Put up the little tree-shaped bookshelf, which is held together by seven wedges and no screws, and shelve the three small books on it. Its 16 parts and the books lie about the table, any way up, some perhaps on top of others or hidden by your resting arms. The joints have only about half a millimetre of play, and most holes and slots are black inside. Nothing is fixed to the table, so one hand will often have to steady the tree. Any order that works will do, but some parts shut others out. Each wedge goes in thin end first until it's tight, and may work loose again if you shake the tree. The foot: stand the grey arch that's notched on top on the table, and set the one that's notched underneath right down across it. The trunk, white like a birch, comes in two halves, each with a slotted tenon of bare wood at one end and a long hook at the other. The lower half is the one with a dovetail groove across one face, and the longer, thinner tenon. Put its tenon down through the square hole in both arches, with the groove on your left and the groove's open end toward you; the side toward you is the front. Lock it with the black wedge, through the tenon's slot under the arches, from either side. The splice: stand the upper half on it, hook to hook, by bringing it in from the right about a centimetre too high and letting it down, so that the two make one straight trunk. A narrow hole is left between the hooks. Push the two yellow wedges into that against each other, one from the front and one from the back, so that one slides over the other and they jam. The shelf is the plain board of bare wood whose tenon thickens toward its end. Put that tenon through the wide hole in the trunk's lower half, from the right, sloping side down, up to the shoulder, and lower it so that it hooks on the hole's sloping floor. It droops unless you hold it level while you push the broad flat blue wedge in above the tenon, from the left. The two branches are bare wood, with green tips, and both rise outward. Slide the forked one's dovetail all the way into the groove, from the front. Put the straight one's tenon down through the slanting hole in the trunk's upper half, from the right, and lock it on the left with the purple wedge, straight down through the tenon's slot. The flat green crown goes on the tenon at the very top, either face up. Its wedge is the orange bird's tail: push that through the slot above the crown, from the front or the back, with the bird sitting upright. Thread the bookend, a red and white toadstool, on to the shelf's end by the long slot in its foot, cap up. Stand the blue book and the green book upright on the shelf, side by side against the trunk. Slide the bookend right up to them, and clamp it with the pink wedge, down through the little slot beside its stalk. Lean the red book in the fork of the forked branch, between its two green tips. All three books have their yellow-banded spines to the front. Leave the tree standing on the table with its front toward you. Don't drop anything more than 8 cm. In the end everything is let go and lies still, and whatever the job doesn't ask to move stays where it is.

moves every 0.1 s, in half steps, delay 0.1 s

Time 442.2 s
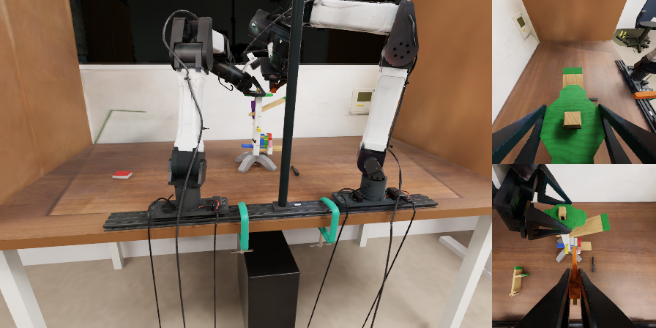C520 R522518468490572568599500514013 L518524496585551514514503401072

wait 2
L500498500
L500494500
L500494500500500500524
L500494500500500500524
L500494502500500500514
L500494502
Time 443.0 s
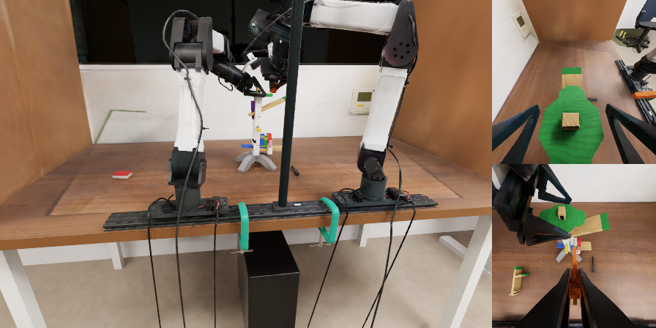C520 R522518468490572568599500514013 L518525496585551513514502401094

L500494502
L501492504
L487492504503500494500
L475492505504498489500
L465494501504498480500
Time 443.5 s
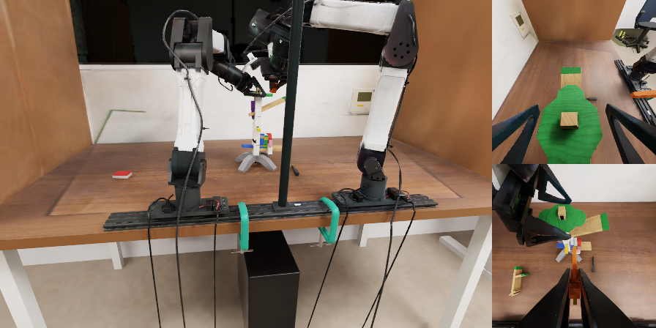C520 R522518468490572568599500514013 L518525495585551513514502401094

L454496495503498476500
L455490489503500472500
L458482486508502469500
R493498507 L466478485510504471486
R485498513502502500490 L471480484509504473486
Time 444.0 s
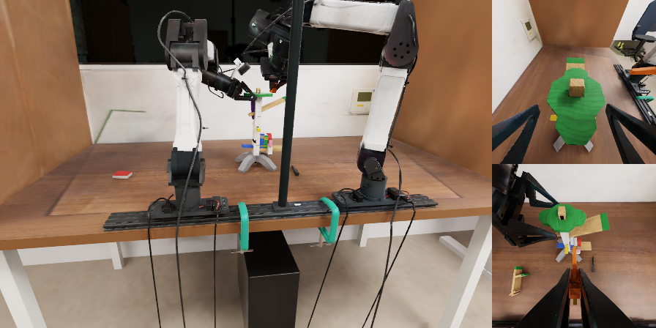C520 R522518468490572568599500514013 L509528496590541515517498401090

R470498519502500502490 L478480486509504477481
R457496522 L484484487506502481488
R463494532 L490484490505502487495
R472492537503498505490 L494484491504502491500
R481492537 L495482493503500493500
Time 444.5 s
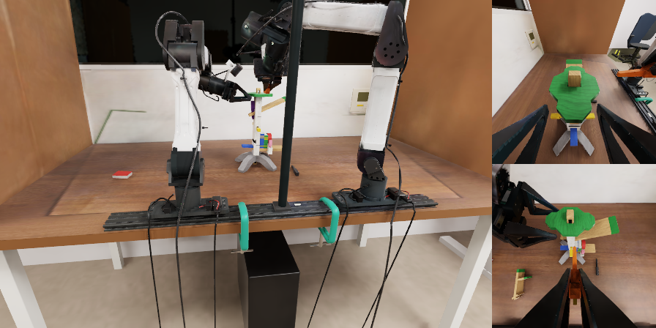C520 R517519471490572569599500514013 L506527495593533515516500401069

R484494529 L495484495503500493500
R486498522 L493486495502500492500
R484498519 L495486495501500494500
R484496519 L497490493
R483496523 L501494496
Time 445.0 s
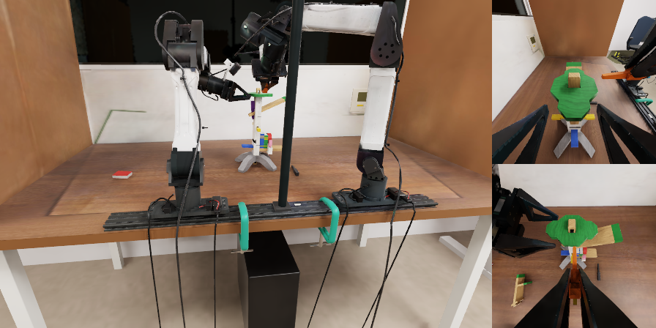C520 R515519476489571570599500515013 L505526495594530515516501401069

R483496523
R486496518
R488496512
R488496508
R488494508
